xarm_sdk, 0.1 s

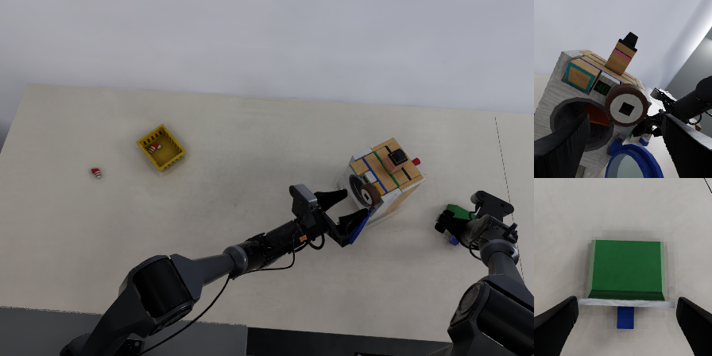R 339 -513 47, 31 -17 -93, -46 -89 1, 99. L 352 -210 175, 52 -86 -1, -74 -45 49, 69. Camera 71 -36 966, 39 2 -92, 6 -100 0
right.set_servo_cartesian([338.7, -512.5, 47.3, 179.3, -20.9, -27.3])
right.set_gripper_position(839)
left.set_servo_cartesian([351.9, -210.0, 174.9, 90.7, -60.3, 30.7])
left.set_gripper_position(589)

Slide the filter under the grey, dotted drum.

right.set_servo_cartesian([344.5, -512.1, 37.0, 180.2, -20.9, -28.0])
right.set_gripper_position(850)
left.set_servo_cartesian([351.9, -210.0, 175.0, 90.7, -60.2, 30.7])
left.set_gripper_position(597)
